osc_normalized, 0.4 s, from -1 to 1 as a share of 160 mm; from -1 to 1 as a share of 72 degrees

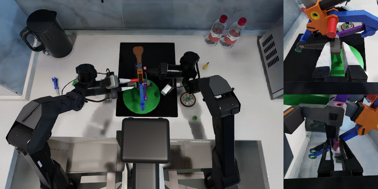R 440 -48 182, 7 100 3, -15 -2 99, 10. L 371 27 207, 20 -93 -30, -97 -14 -21, 15. Camera 74 -20 929, 32 0 -95, -4 -100 -1

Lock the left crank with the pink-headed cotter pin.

[-0.001, 0.002, -0.012, -0.003, 0.003, -0.001, 1.00, 0.000, 0.000, 0.000, 0.000, 0.000, 0.000, 1.00]
